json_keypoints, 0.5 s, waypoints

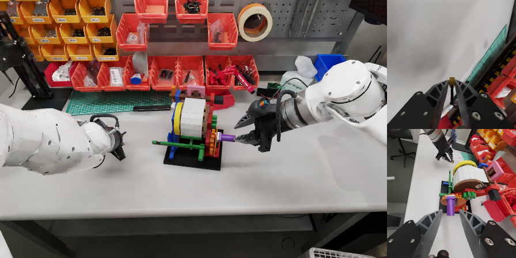R 521 -47 182, 22 64 -74, 97 -4 26, 34. L 576 355 52, 68 14 -72, 51 61 60, 11. Camera 85 38 672, 67 7 -74, 10 -99 0
{"right": {"points": [494.9, -123.5, 270.7, 495.2, -45.9, 175.3, 547.5, -47.8, 189.3]}, "left": {"points": [494.2, 337.7, 138.1, 583.4, 364.3, 60.9, 567.6, 345.4, 42.3]}}

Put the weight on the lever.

{"right": {"points": [495.0, -124.5, 268.9, 495.0, -47.1, 173.2, 547.6, -49.0, 187.2]}, "left": {"points": [474.5, 268.8, 137.3, 559.7, 284.1, 53.6, 555.9, 265.1, 48.6]}}
